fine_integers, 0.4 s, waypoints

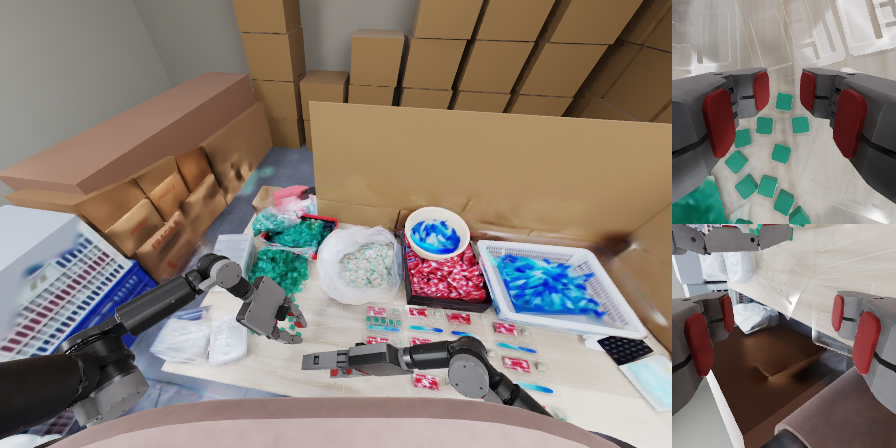R 234 42 118, 6 78 -62, -5 -62 -79, 106. L 356 121 42, -10 -46 -88, -97 23 -1, 37. Base. Camera 79 -1 901, 69 -1 -73, -1 -100 1
23434,4185,11774,-22362,913,-367,10600,35591,12075,4160,16882,-21410,4315,3713,0,0,0

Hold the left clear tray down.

23436,4182,11775,-22362,916,-377,10600,35476,12131,2515,16692,-21540,4269,4301,-17,1,-2
